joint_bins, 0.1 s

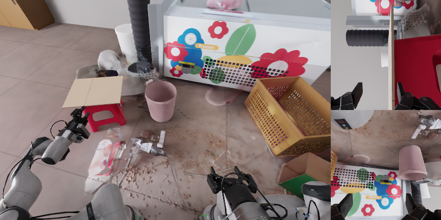R joints 94 -92 21 -156 -41 67 -105, 136 -191 539, 85 -1 -53, 0 100 -1, 89. L joints -66 -76 105 -115 121 203 54, 570 561 379, 98 -22 -1, -1 0 -100, 62. Camera -46 35 1117, 64 0 -77, -1 -100 0

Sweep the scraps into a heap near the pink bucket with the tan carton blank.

128 128 128 128 128 128 128 255 128 127 128 128 128 128 129 178
